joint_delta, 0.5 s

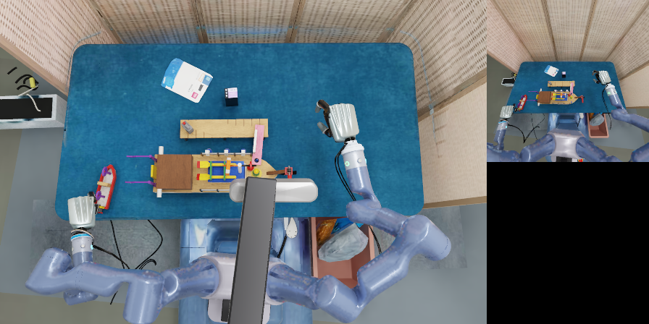R joints 56 -46 2 -115 -41 65 -13, 500 -201 331, 19 65 -74, 88 23 42, 29, tips -33 83 130, -32 134 132, -28 83 92, -42 84 79, -72 98 93. L joints -14 -71 33 -89 62 101 24, 193 543 114, 9 10 -99, 99 8 10, 50, tips 19 74 127, 16 144 128, 15 85 84, 29 85 71, 58 99 87. Camera 167 9 1422, 17 1 -99, 6 -100 0

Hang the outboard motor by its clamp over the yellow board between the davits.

R500500500500500500500505t500500500i500499500l500500500 L511462489559487481481506t500500500i500499500
